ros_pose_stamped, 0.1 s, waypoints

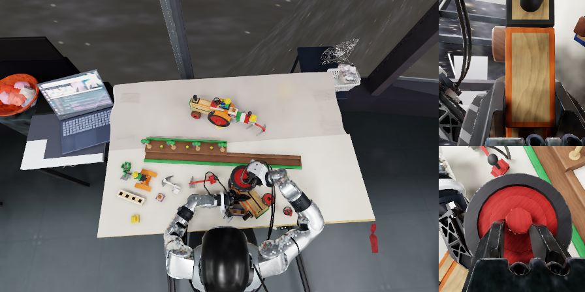R 295 -97 123, 21 66 -72, 89 -44 -14, 25. L 213 -100 67, 2 -99 -12, -12 11 -99, 31. Camera 77 4 1031, 37 1 -93, -3 -100 -2
right_pose: {position: {x: 0.2948, y: -0.0974, z: 0.1227}, orientation: {x: -0.800, y: -0.469, z: -0.280, w: 0.249}}
right_gripper: {position: 0.0250}
left_pose: {position: {x: 0.2134, y: -0.0996, z: 0.0668}, orientation: {x: 0.052, y: -0.746, z: 0.663, w: 0.034}}
left_gripper: {position: 0.0311}

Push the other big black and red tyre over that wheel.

right_pose: {position: {x: 0.2924, y: -0.0973, z: 0.1208}, orientation: {x: -0.804, y: -0.466, z: -0.272, w: 0.248}}
right_gripper: {position: 0.0112}
left_pose: {position: {x: 0.2128, y: -0.1000, z: 0.0676}, orientation: {x: 0.052, y: -0.743, z: 0.667, w: 0.035}}
left_gripper: {position: 0.0176}
